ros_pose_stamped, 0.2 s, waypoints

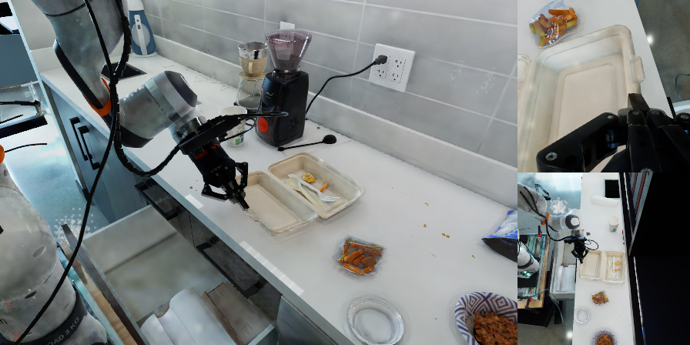R 412 -48 73, 5 -78 -63, -96 14 -25, 2. Camera 32 -481 576, 57 58 -58, 71 -70 0
pose: {position: {x: 0.4119, y: -0.0476, z: 0.0726}, orientation: {x: 0.549, y: -0.715, z: 0.358, w: 0.241}}
gripper: {position: 0.0020}

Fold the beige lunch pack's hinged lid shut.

pose: {position: {x: 0.4035, y: -0.0550, z: 0.1096}, orientation: {x: 0.602, y: -0.676, z: 0.281, w: 0.317}}
gripper: {position: 0.0005}
